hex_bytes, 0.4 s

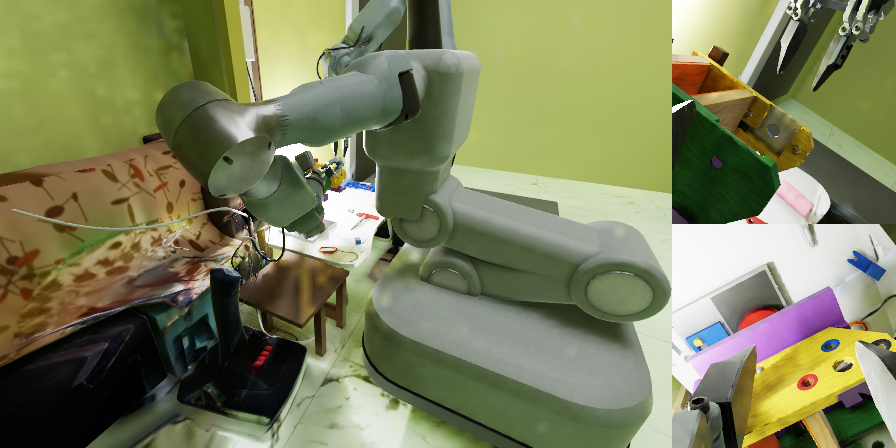R 11 297 1098, -2 98 -22, 59 -17 -79, 50. L -37 279 928, 14 -7 99, 85 -50 -16, 101. Camera 567, 0 46 89, 100 1 0

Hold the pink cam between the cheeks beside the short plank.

9B877A93375B890A3C80C800800800800800800002
